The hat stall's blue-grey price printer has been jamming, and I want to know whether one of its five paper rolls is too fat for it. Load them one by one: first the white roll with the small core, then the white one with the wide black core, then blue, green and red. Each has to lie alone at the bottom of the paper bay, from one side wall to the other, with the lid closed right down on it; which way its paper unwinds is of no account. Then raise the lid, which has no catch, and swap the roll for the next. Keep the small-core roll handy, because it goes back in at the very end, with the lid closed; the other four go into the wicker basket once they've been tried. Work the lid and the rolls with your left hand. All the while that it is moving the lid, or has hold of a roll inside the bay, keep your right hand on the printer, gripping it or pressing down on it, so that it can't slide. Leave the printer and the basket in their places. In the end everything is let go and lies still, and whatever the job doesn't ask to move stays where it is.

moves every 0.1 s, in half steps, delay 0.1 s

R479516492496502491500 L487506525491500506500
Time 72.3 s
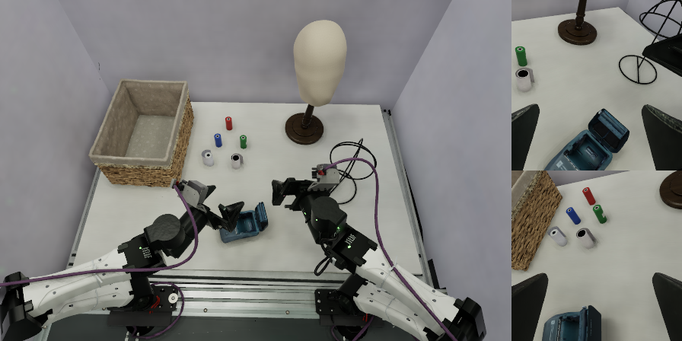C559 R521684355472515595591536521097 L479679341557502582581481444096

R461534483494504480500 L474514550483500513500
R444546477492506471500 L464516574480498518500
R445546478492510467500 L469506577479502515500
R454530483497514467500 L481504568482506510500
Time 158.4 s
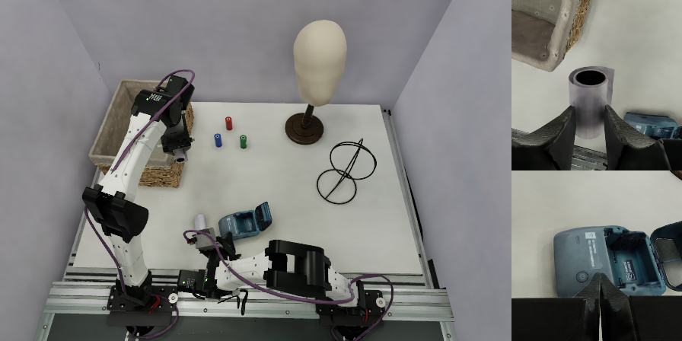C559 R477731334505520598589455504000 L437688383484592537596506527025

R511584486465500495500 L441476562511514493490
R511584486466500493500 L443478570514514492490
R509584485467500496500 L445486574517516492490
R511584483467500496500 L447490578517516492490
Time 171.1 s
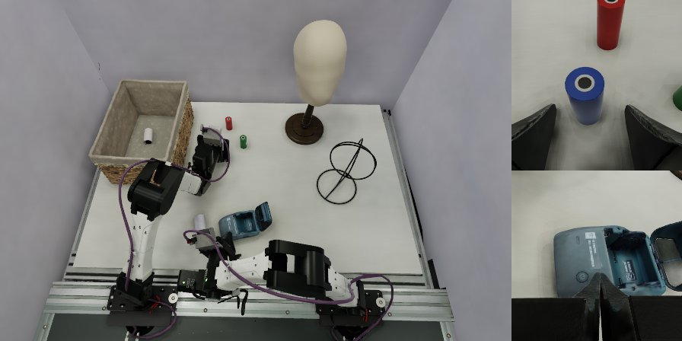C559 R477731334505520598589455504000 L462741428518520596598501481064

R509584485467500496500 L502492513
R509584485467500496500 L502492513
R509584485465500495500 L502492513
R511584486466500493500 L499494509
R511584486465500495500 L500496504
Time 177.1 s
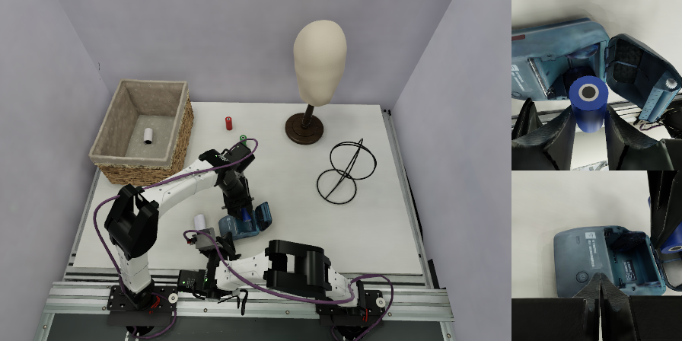C559 R477731334505520598589455504000 L491724344529596497594472519026

R509584485467500496500 L502532478491502504490
R509584485465500495500 L499526476491502504490
R511584483465500495500 L497522475491500504490
R509584485466500493500 L494518475491500504490
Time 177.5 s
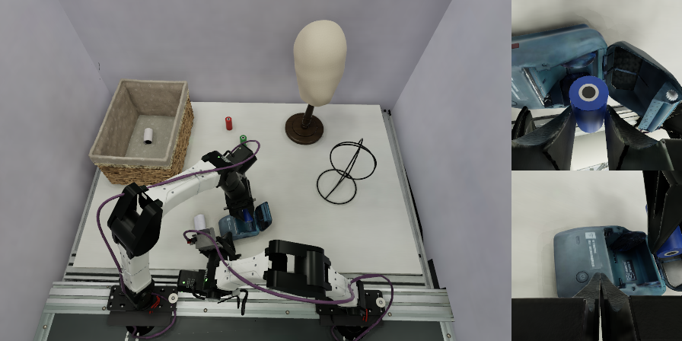C559 R477731334505520598589455504000 L492726344529596497594472519026

R511584483466500493500 L494518475491500504490
R509584485467500496500 L494516475491500504490
R509584485467500496500 L494516475491500504490
R509584485467500496500 L493512477491502504490
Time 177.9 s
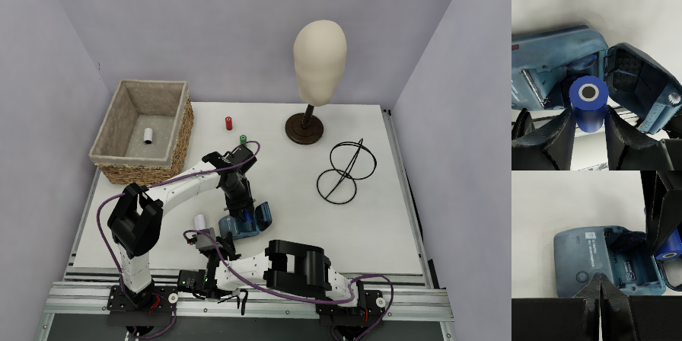C559 R477731334505520598589455504000 L492728343528596496594473519026

R511584486466500493500 L496506483493500500490
R511584486466500493500 L498502492
R511584486466500493500 L496502495
R511584483465500495500
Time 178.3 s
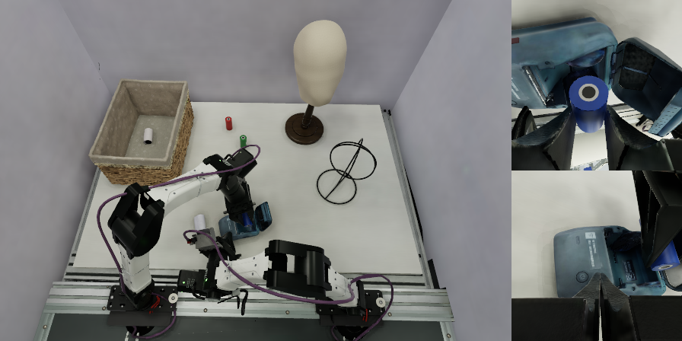C559 R477731334505520598589455504000 L492729341528596493594474520026

R511584483465500495500
R511584483466500493500
R509584485467500496500 L497504498496502502490
R509584485467500496500 L494510494493502503490
R509584485467500496500 L495510492493502503490
R511584486466500493500 L496506495
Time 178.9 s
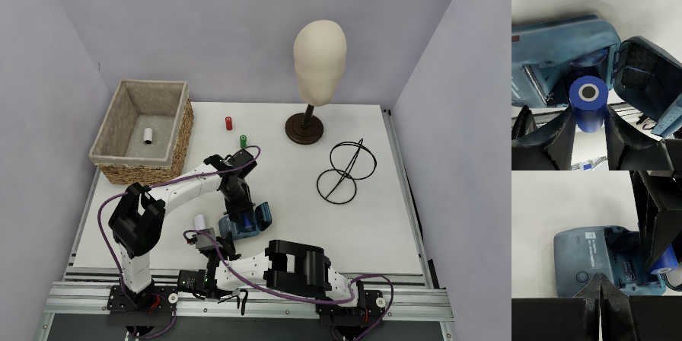C559 R477731334505520598589455504000 L491730340527596491595475520026

R511584486466500493500
R511584486465500495500
R511584483465500495500
R511584483466500493500
R511584483466500493500
R509584485467500496500
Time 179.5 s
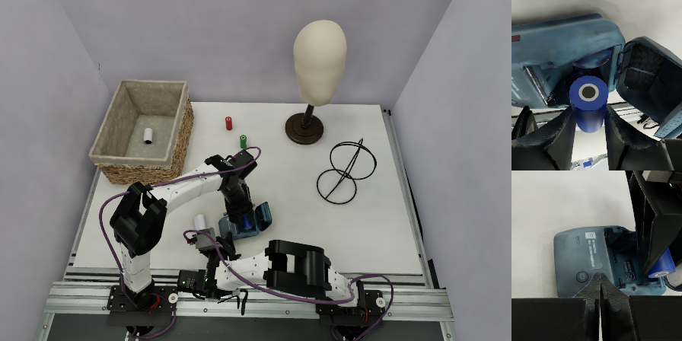C559 R477731334505520598589455504000 L491730339527596490595475520026

R509584485467500496500
R509584485467500496500
R511584486465500495500
R511584486466500493500
R511584486466500493500
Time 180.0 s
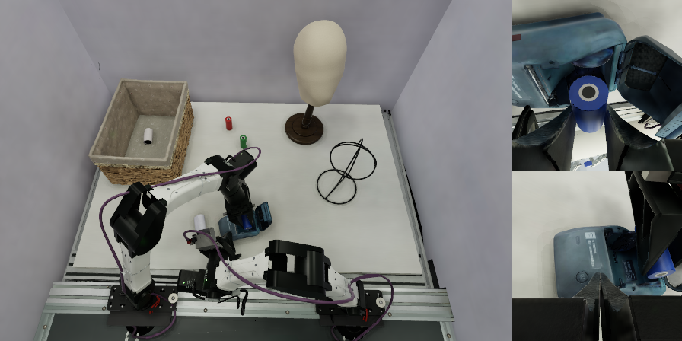C559 R477731334505520598589455504000 L491730339527596490595476520026

R509584485465500495500
R511584486465500495500
R511584483466500493500 L499516502497500505490
R511584483466500493500 L497528498493500507490
R509584485466500493500 L497536498492500509490
R509584485467500496500 L500532500495500504490
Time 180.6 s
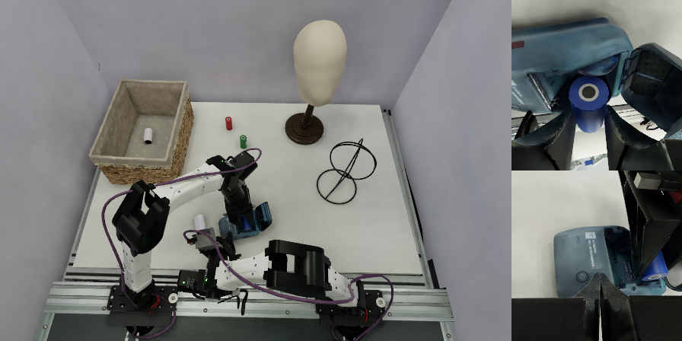C559 R477731334505520598589455504000 L490734339524596487596479520026

R509584485467500496500 L504522505
R509584485467500496500 L507516507
R511584486465500495500 L506520506
R511584486465500495500 L506524506
